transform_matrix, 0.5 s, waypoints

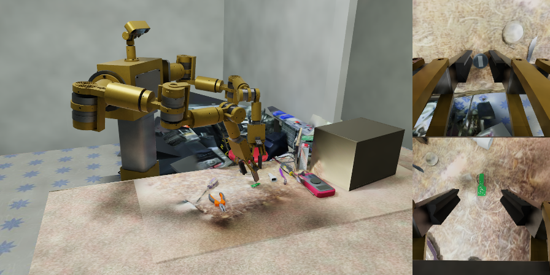R 560 -50 62, 24 34 -91, 81 -58 0, 69. L 543 166 15, 7 -12 -99, -85 -53 0, 27. Camera 836 -1417 755, -32 88 -34, 94 34 0
right matrix: 0.529 0.814 0.239 0.560 0.739 -0.581 0.343 -0.050 0.418 -0.004 -0.909 0.062; gripper: 0.069
left matrix: 0.527 -0.847 0.074 0.543 -0.838 -0.532 -0.122 0.166 0.143 0.002 -0.990 0.015; gripper: 0.027

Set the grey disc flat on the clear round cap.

right matrix: 0.529 0.814 0.240 0.560 0.739 -0.581 0.341 -0.050 0.417 -0.003 -0.909 0.062; gripper: 0.070
left matrix: 0.527 -0.847 0.074 0.544 -0.838 -0.532 -0.123 0.169 0.143 0.002 -0.990 0.027; gripper: 0.020
